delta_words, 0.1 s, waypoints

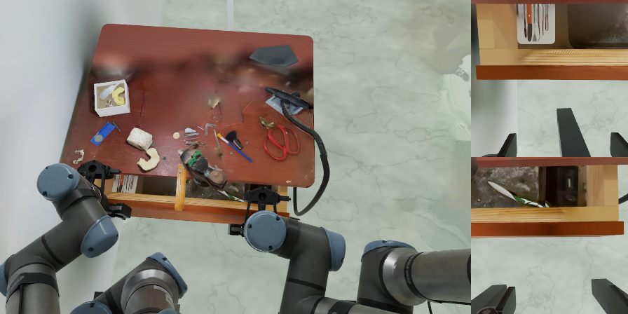R 57 965 171, 1 99 17, 100 1 -8, 88. L -352 971 215, 0 100 0, 100 0 -7, 88. Camera 1012, 0 93 37, 100 0 0

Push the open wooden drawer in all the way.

done
